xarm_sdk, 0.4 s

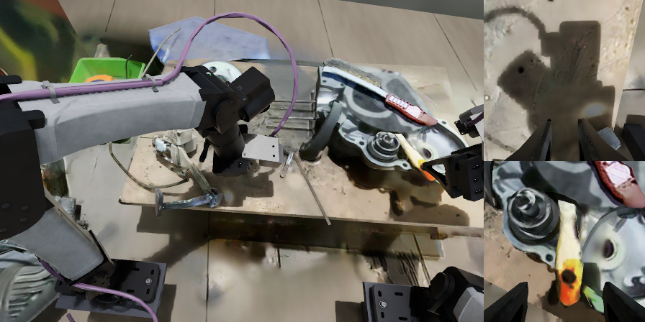R 230 -307 171, 58 28 -77, 42 -91 -1, 53. L 238 64 84, 4 -13 -99, -100 -8 -3, 18. Camera -31 10 618, 47 8 -88, 9 -99 -4
right.set_servo_cartesian([229.9, -306.6, 171.2, -179.0, -39.9, 23.9])
right.set_gripper_position(504)
left.set_servo_cartesian([237.6, 63.5, 84.2, -178.5, -7.9, -85.6])
left.set_gripper_position(169)

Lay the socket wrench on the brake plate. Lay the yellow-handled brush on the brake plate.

right.set_servo_cartesian([233.6, -307.2, 173.0, -179.6, -41.3, 23.7])
right.set_gripper_position(512)
left.set_servo_cartesian([281.6, 31.3, 105.7, -175.6, -15.8, -106.1])
left.set_gripper_position(315)
